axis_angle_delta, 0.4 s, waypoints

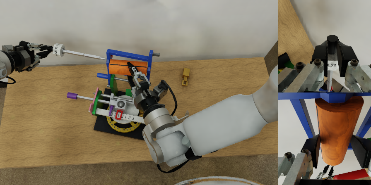R 553 51 451, 92 36 -16, -21 10 -97, 48. L 651 315 448, 63 -45 -63, 63 -17 76, 16. Camera 129 45 1214, 41 -3 -91, -6 -100 0

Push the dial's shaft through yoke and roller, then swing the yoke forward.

right position: -0.5 0.2 0.7; rotation: -0.14 0.77 -0.62 7.7; gripper: 0.3
left position: 0.0 0.0 0.0; gripper: 0.0
